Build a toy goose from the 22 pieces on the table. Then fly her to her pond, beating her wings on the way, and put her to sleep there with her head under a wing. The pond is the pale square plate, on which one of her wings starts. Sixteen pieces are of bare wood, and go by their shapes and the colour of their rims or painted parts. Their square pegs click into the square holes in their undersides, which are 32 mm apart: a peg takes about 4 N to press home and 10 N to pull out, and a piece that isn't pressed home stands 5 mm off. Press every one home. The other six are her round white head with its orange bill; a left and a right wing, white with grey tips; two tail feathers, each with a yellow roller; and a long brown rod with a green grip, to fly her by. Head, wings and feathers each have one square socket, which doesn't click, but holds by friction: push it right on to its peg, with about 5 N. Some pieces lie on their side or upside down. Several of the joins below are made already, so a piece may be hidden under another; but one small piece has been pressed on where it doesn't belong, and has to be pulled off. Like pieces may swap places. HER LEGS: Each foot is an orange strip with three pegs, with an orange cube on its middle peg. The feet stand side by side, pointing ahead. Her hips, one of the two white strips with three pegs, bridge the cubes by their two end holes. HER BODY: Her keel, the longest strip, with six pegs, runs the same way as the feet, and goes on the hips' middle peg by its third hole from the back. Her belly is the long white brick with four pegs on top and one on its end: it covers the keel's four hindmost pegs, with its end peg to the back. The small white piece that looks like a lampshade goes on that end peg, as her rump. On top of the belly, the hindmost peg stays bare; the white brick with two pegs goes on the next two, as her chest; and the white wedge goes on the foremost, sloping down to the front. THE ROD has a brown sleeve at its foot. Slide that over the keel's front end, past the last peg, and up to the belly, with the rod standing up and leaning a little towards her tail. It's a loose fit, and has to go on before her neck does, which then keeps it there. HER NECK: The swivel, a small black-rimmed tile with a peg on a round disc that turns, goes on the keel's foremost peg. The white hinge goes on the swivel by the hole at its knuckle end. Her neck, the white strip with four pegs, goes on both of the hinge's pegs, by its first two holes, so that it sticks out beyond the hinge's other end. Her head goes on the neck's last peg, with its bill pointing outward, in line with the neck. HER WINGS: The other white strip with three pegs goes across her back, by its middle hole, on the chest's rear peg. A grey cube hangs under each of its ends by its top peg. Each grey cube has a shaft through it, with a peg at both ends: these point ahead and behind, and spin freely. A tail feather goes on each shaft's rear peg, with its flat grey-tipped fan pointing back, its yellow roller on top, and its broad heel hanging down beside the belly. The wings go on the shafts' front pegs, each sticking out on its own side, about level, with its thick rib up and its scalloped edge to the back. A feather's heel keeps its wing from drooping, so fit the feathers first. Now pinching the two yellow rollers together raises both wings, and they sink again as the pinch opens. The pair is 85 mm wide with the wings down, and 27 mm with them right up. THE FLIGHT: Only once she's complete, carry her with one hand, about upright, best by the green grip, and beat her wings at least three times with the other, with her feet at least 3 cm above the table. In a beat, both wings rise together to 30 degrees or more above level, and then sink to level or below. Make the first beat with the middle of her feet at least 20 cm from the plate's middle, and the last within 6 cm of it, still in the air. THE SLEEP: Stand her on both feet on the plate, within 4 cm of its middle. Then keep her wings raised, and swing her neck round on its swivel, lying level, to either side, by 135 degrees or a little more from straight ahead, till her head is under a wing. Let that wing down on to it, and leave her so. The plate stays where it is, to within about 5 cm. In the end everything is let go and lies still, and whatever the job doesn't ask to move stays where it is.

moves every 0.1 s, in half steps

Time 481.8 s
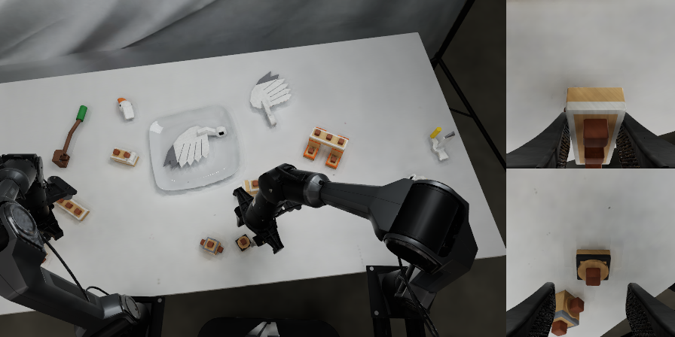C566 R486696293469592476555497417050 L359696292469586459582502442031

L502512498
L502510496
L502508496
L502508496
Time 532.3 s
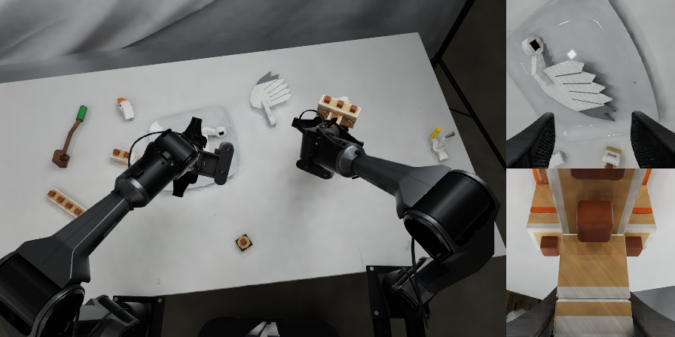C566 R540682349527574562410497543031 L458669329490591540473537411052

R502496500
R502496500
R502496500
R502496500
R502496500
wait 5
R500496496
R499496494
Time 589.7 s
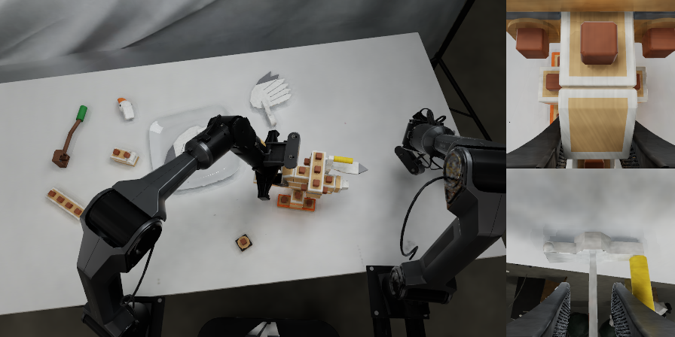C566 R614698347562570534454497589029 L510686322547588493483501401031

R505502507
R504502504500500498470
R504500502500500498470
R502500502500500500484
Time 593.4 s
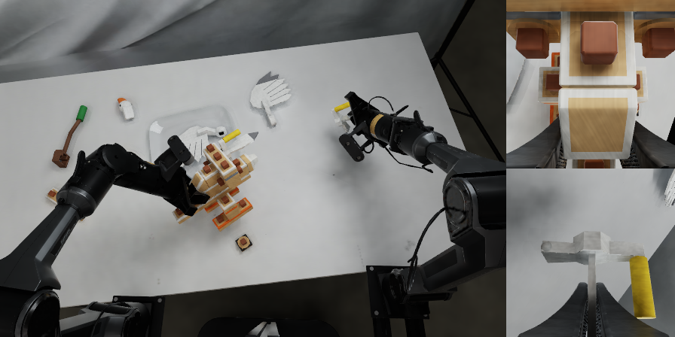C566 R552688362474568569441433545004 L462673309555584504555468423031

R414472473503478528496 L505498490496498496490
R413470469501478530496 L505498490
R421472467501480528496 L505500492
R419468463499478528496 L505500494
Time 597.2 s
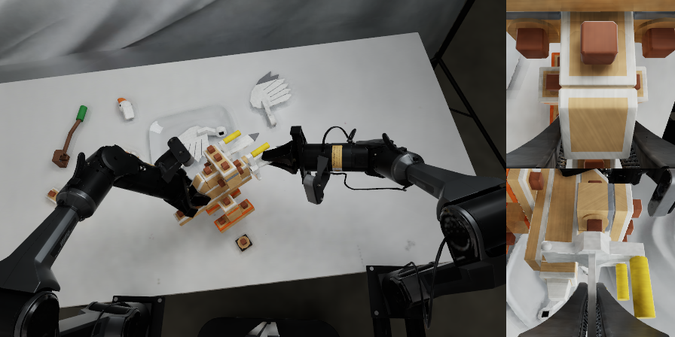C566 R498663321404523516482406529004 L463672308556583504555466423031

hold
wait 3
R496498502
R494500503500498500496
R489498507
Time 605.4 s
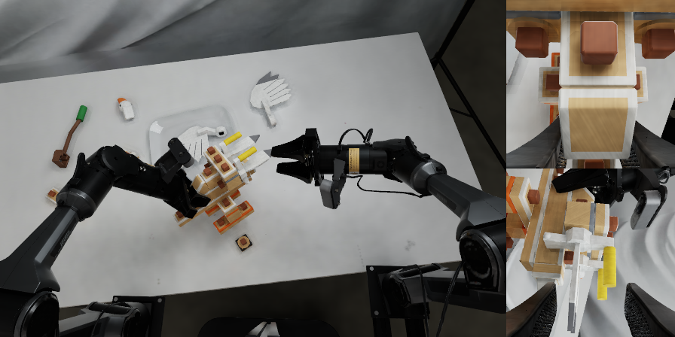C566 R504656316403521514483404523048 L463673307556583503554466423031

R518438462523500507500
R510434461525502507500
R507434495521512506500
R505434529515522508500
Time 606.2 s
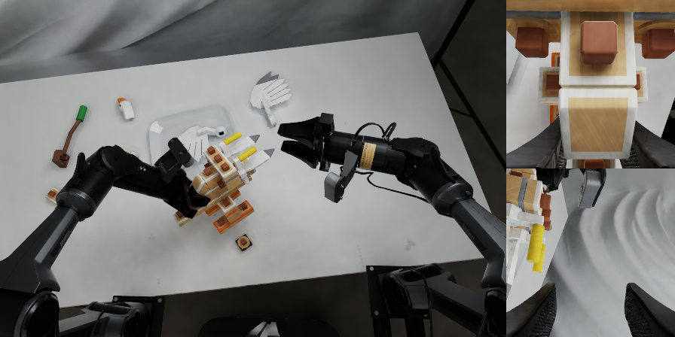C566 R506637321406511533491401509048 L463672307556583503554466423031

R507468589489534509500
R508476595485536510500
R507482587485532508500
R509486589483534510500
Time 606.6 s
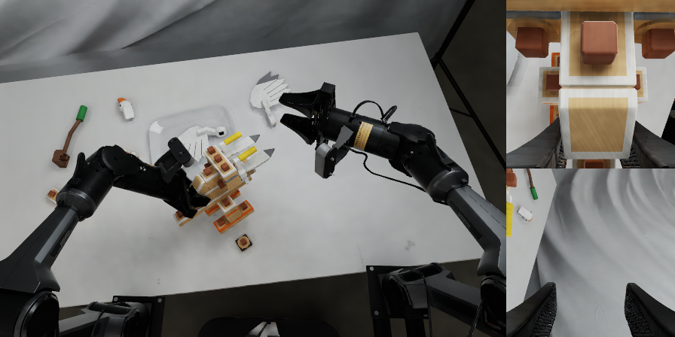C566 R506633333413510548498401516048 L463672307556583503554466423031

R510488594481534510500
R510492579483530510500
R511496582481532510500
R513498588479534512500
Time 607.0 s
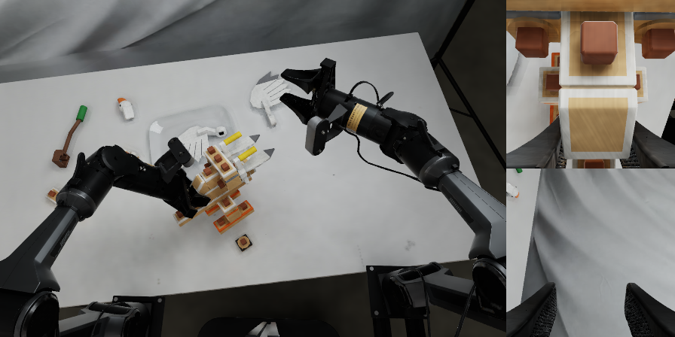C566 R507631345420510560506403525048 L463672307556583503554466423031

R510500572483528510500
R514506574479530510500
R514510580477532512500
R515514588472538515500
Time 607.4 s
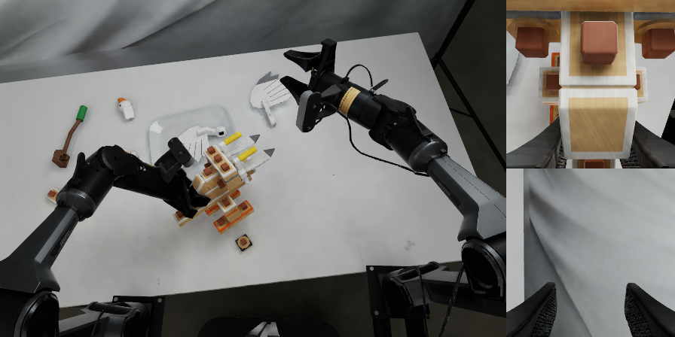C566 R508632357430513570516407534048 L463672307556583503554466423031

R516518590470540517500
R517524584468540517500
R516526580468538517500
R514532572468538517500
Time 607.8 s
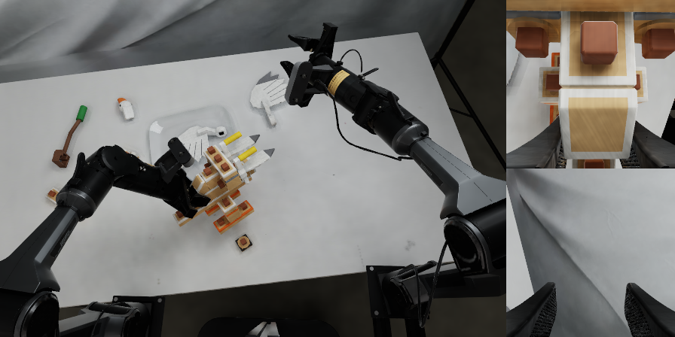C566 R509635370444520580532416543048 L463672307556583503554466423031

R513536568466536516500
R512542560466536516500
R510546555466536516500
R507550547466534514500
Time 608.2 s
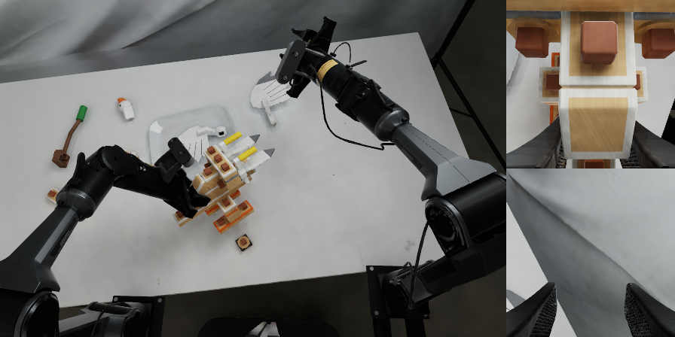C566 R510641379457530585548428550048 L463672307556583503554466423031

R505554543464534514500
R504556535464534514500
R503560530464534514500
R500564522462532514500
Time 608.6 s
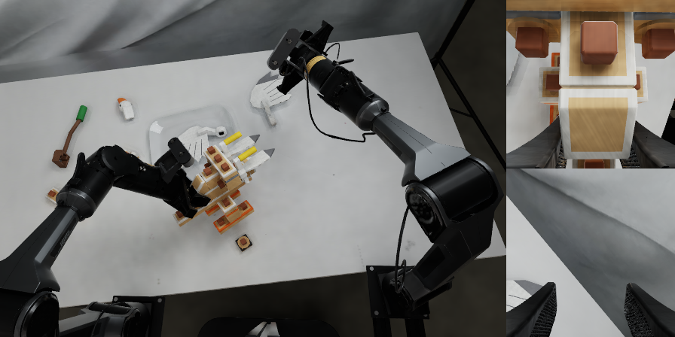C566 R509649385470543585562442552048 L463672307556583503554466423031

R496566518462532514500
R493568509462532514500
R490570503460532514500
R488570495461530512500
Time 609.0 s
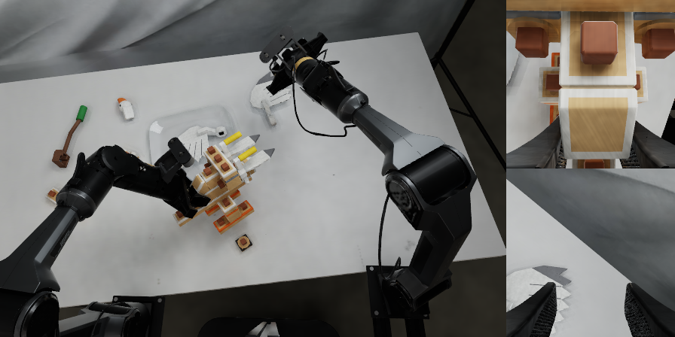C566 R508659387480558579575457550048 L463672307556583503554466423031

R485572488461530512500
R482574482461530512500
R480574478459528510500
R477576469459528510500
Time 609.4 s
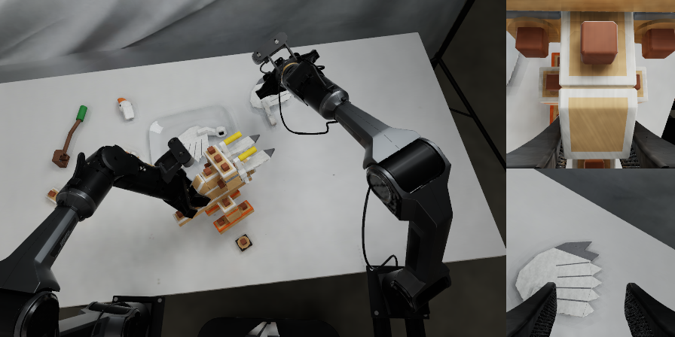C566 R504670385488573568585473544048 L463672307556583503554466423031

R476574463457526507500
R483552472469518505500
R483544472474516503500
R485538472476514501500
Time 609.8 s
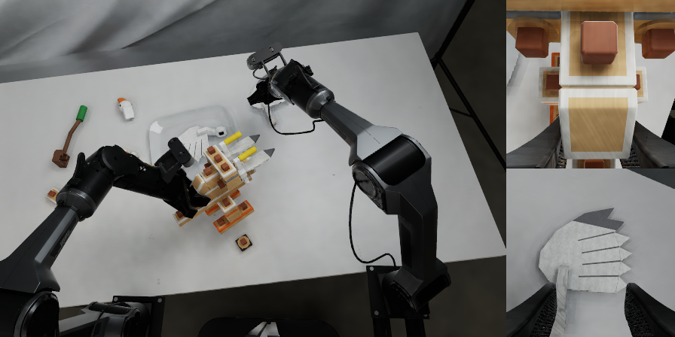C566 R501678381492583556591483538048 L463672307556583503554466423031

R483538470476514501500
R487534472480510502500
R488528477482508500500
R490524481486506500500
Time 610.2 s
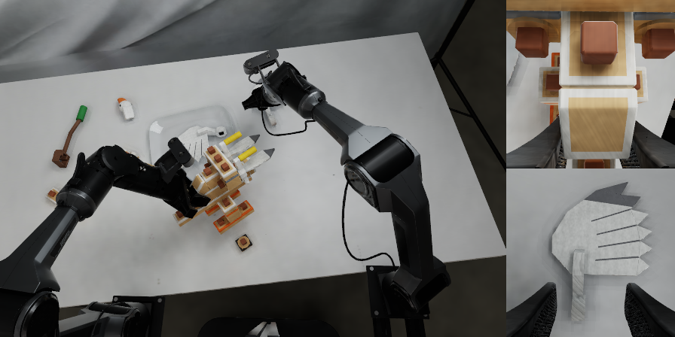C566 R499683378494588548593488534048 L463672307556583503554466423031

R492520483486506500500
R494518483488504499500
R494518483488504499500
R494518483488504499500
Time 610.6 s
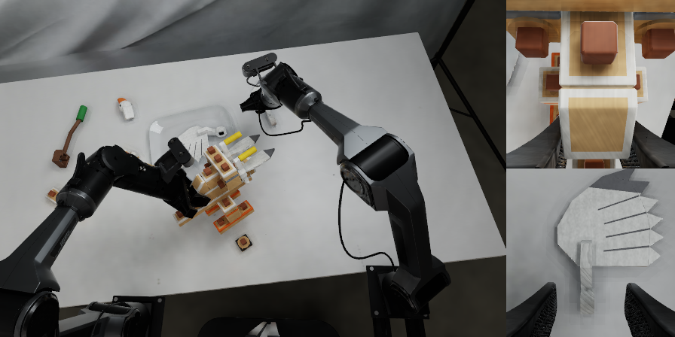C566 R497685376494590543594491532048 L463672307556583503554466423031

R492518485488504499500
R495512487492502499500
R497508490
R499504492
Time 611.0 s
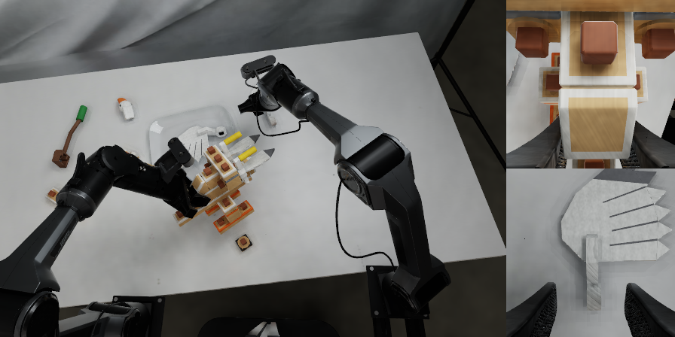C566 R497687375495591541595492531048 L463672307556583503554466423031

R501504494
R501504494
R501504494
R501504494
R500504496
R500502496
hold
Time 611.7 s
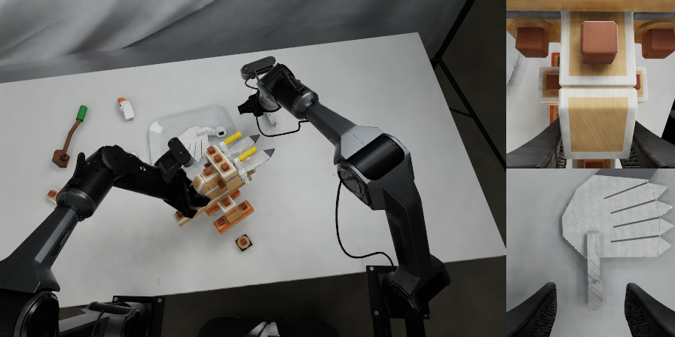C566 R497687374495592540595492531048 L463672307556583503554466423031

hold
hold
R503518512500498498487
R505534525502496498487
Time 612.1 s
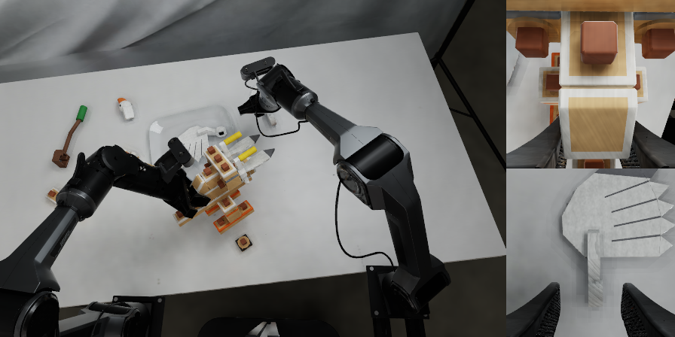C566 R497689374496592539595491531040 L463672307556583503554466423031

R506530523502496498492
R501528526
R501524530
R499524532506500503500
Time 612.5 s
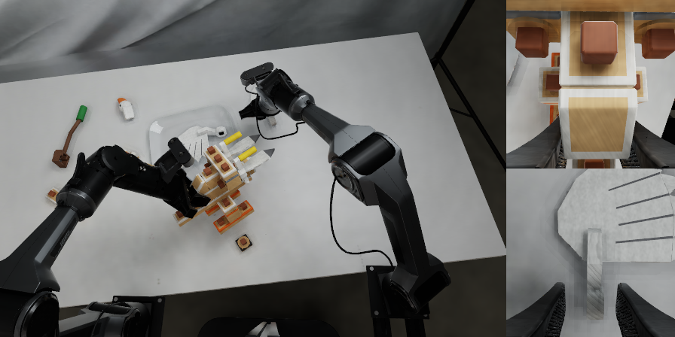C566 R497695376496593538594490533036 L463672307556583503554466423031

R499514526506500503500
R499510524506500503500
R499506524506500503500
R499506524508500503500
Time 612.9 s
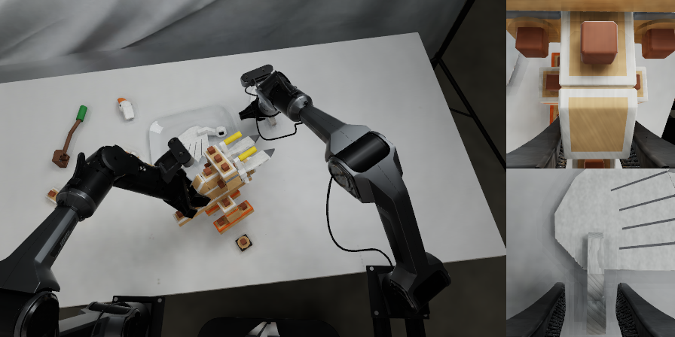C566 R496699378496593538594490533036 L463672307556583503554466423031

R501508524506500503500
R501508524506500503500
R503510525
R502506520506500501500
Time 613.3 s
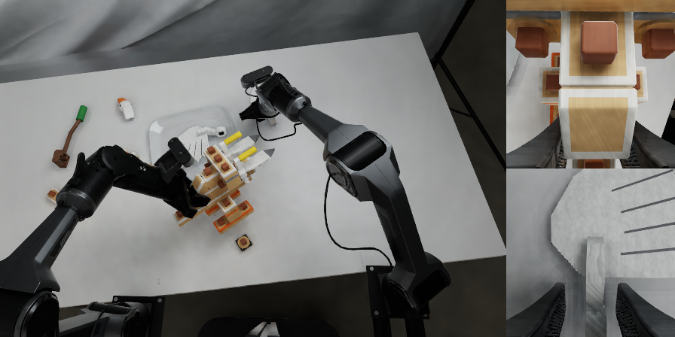C566 R496701379496593538594490533036 L463672307556583503554466423031

R502498518506500503500
R502494516506500503500
R500490518508500503500
R500490516506500503500
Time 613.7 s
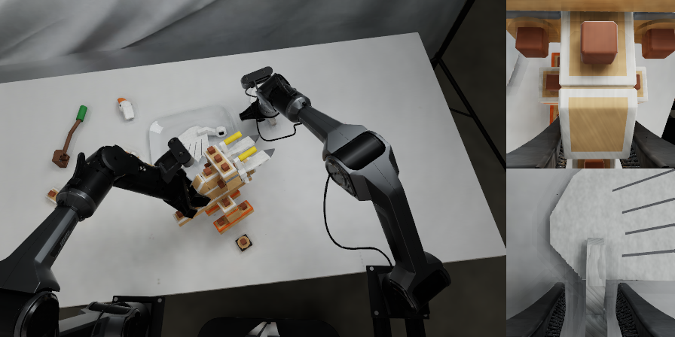C566 R496702379496592538594490533036 L463672307556583503554466423031

R502492516506500503500
R503494512
R503496508504500500463
R502498504502500500464
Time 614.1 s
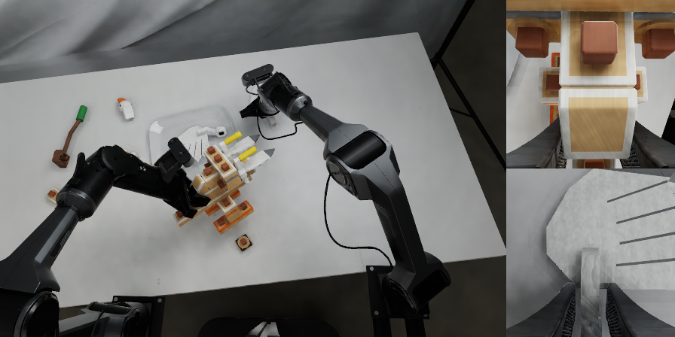C566 R496701381495591540594491533016 L463672307556583503554466423031

R500500500500500500478
R500500500500500500489
R500500500500500500489
R500500500500500500489
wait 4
R502490496
R505482492
R518482480498496500490
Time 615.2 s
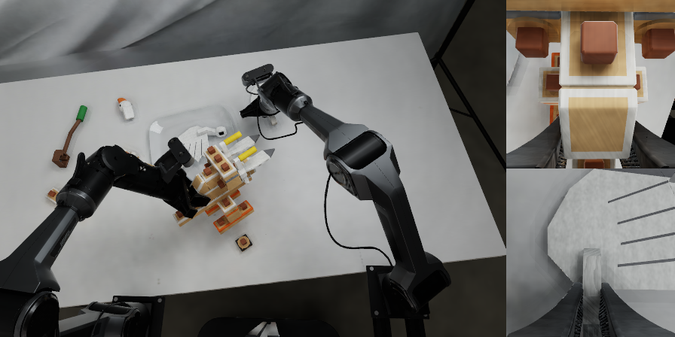C566 R497701380495591540594490533011 L463672307556583503554466423031

R531484469498492500490
R547490455500486500490
R556494448502484502490
R541494458502488502490
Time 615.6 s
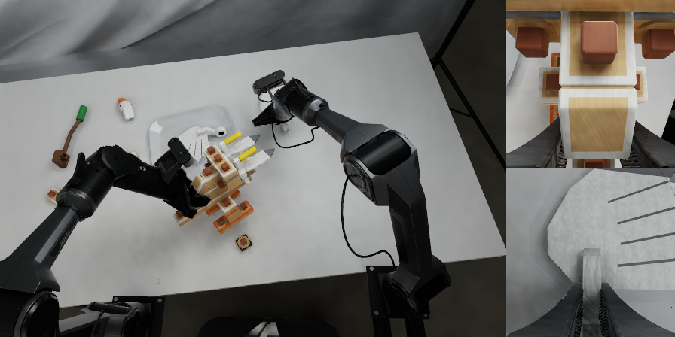C566 R505700373494592539591489540011 L463672307556583503554466423031

R541494458502488504490
R547492453502486504490
R543494456502488502490
R545496455500488502490
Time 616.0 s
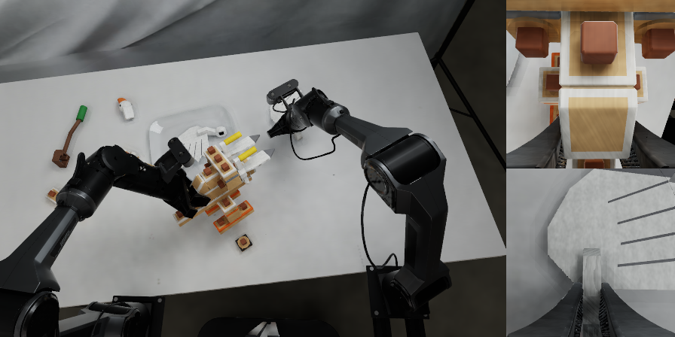C566 R513700366490592538588490546011 L463672307556583503554466423031

R550494449502486502490
R543494454502486502490
R547496453502486502490
R552496449500486502490
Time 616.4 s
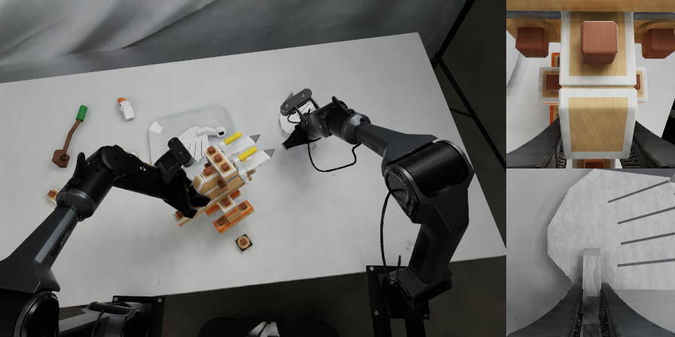C566 R521699358487592538584490553011 L463672307556583503554466423031

R545496455500488502490
R547498453500488502490
R552498449502486502490
R541496458502488500490
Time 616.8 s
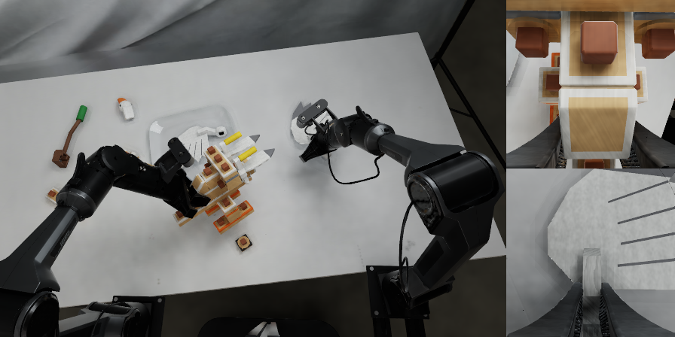C566 R530699350484592536580490560011 L463672307556583503554466423031

R543498454502488500490
R548498451502488502490
R559498442500486502490
R559500440500486500490
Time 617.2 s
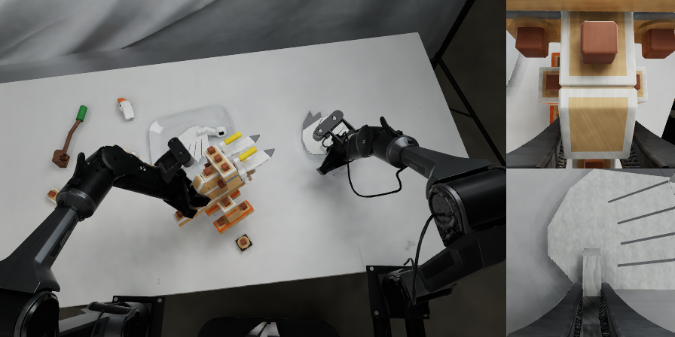C566 R539699342482592535575490565012 L463672307556583503554466423031

R557500442500484500490
R550500447500486500490
R537500458498488502490
R526500461498490502490
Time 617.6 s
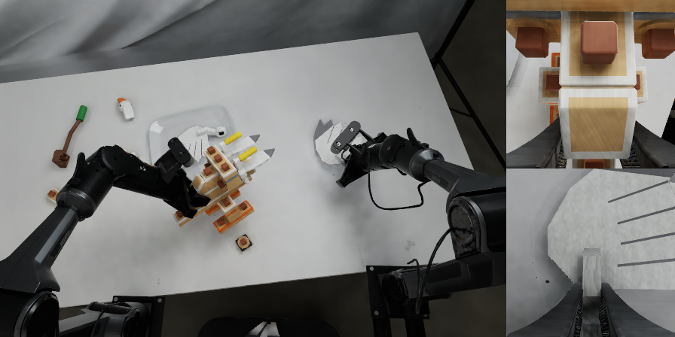C566 R548699335480591536570488570012 L463672307556583503554466423031

R520500460496492504490
R516502462496492504490
R512502465496492504490
R509502471496494504490
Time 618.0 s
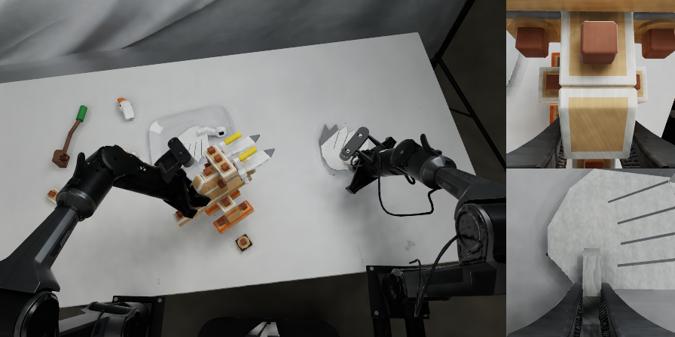C566 R552699332479591535567487573012 L463672307556583503554466423031

R503500476496496504490
R498504482496498504490
R494506485496500504490
R494510485495500506490
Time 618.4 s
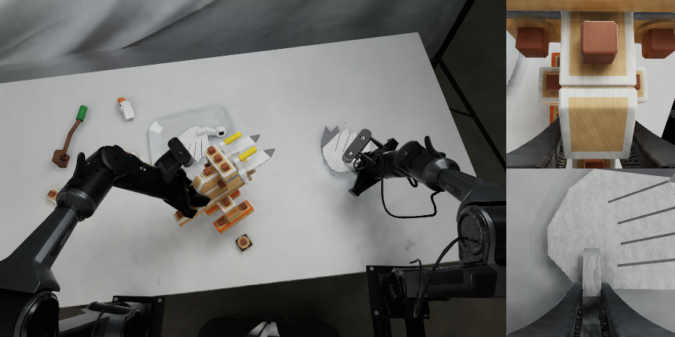C566 R553699331478591535566487574012 L463672307556583503554466423031

R493512487495500506490
R493516487496500504490
R493520487494500503490
R495518487494502501490
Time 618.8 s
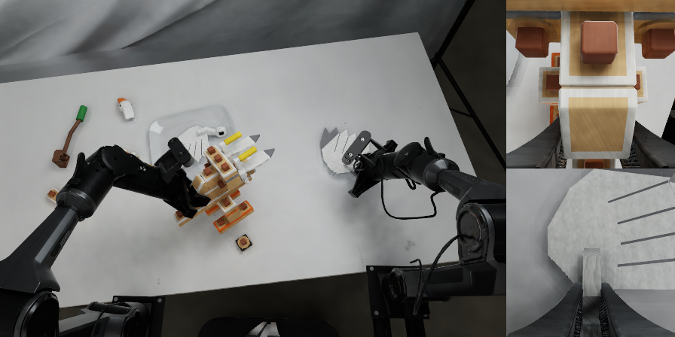C566 R553700330477591534566488574012 L463672307556583503554466423031

R495512489
R495508489
R495508489
R495508489
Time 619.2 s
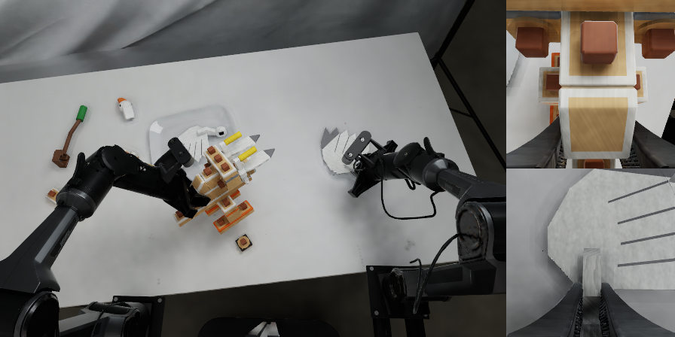C566 R553700330478591534567489573012 L463672307556583503554466423031

R495508489
R497508492
R497506494
R496504496
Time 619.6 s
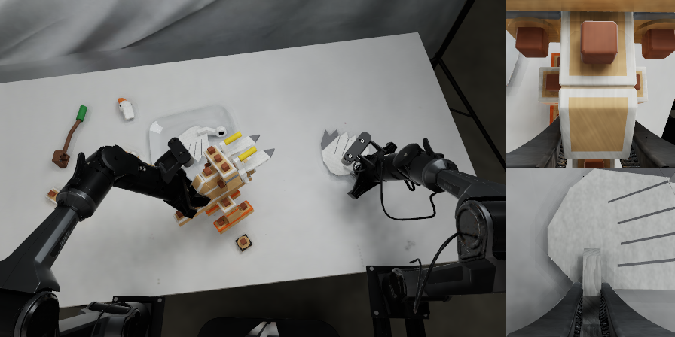C566 R553701329478592533567490573012 L463672307556583503554466423031

R498502496
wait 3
R498498500 L515494514508508501490
R498496502502498500490 L527486529518516504490
R498496502502498500524 L544480543528526505490
R498498502502498500525 L553480550531530507490
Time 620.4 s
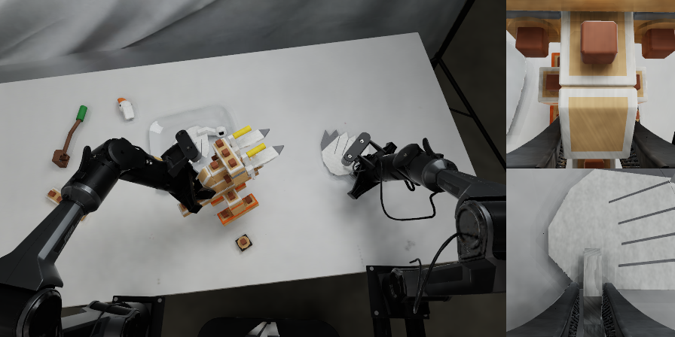C566 R552701329477592533567490574024 L467669312555583506547475415031

R505476494500500500519 L563488547531534507490
R513452489 L570496542531536509490
R524432484502508500500 L573518528525538511490
R532420485502512500500 L575536516521540512490
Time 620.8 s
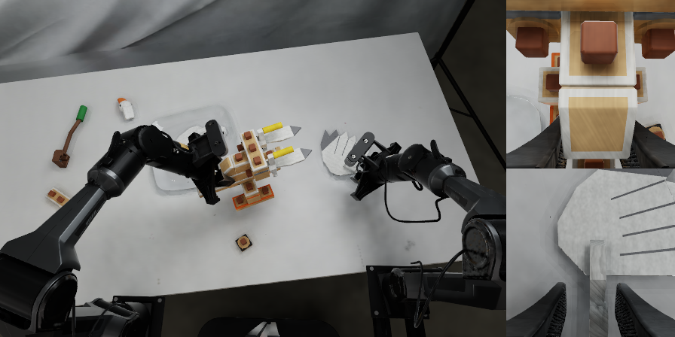C566 R554695326478592533568490573035 L479669318553584508529491405031

R529436493502512500500 L553536508513528509490
R528452501502516500500 L544542501511524509490
R525464507502518500500 L538544498509520509490
R525468509504520502500 L538546500509520509490
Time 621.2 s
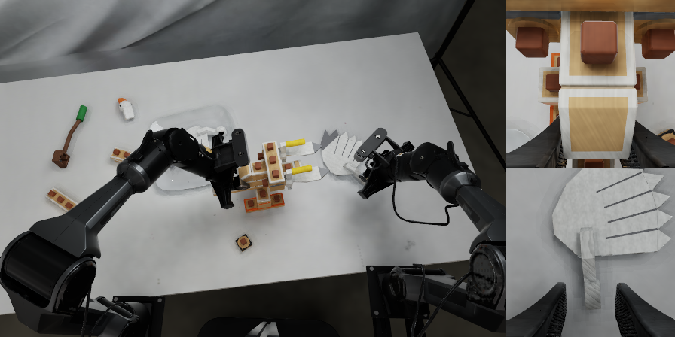C566 R557690325480592534574492567035 L487675317550587505514497401031

R523468511504518500500 L534540500507518507490
R521470510504516500500 L520536500506510505490
R521472510504516500500 L510530503
R521474510504514500500 L504528504
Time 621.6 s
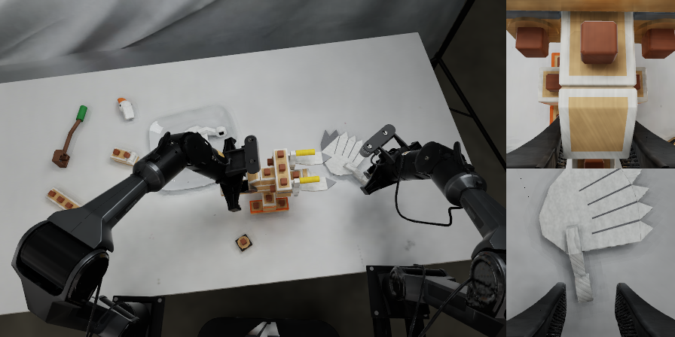C566 R560687326482592535580492560035 L490680318548587504508501400031

R519476510504512500500 L500530500
R517476510504510500500 L501530494
R515476510506510499500 L503528492
R515476510506510499500 L503528494
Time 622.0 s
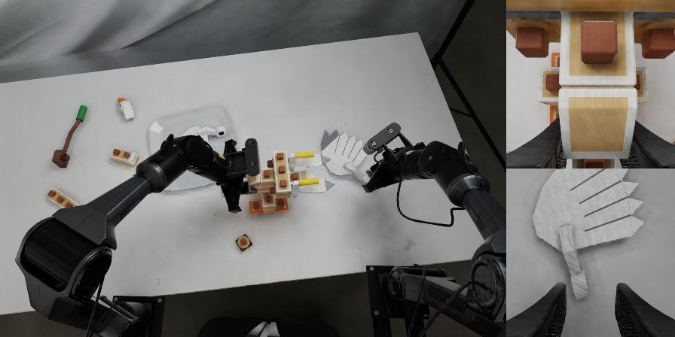C566 R561686326483592536583493555035 L490683318548588505508501400031

R515478510506508499500 L503524494
R511480509504504498500 L501518494
R509482509 L501514494
R509482509 L501510494
